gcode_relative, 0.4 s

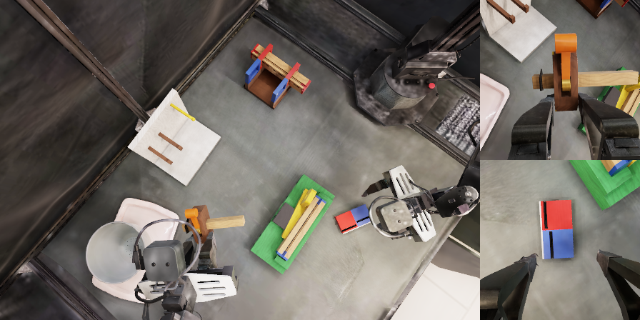R -128 -170 57, 21 37 -90, 87 -48 1, 64. L 125 109 192, 34 -62 -70, -69 -68 27, 24. Camera 97 35 766, 12 -14 -98, -77 -64 0

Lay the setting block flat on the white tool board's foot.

T1 G91 G1 X0.1 Y-0.4 Z-1.0 A0.0 B0.0 C0.0 S64.6
T2 G91 G1 X0.6 Y0.5 Z0.0 A0.0 B0.0 C0.0 S0.0
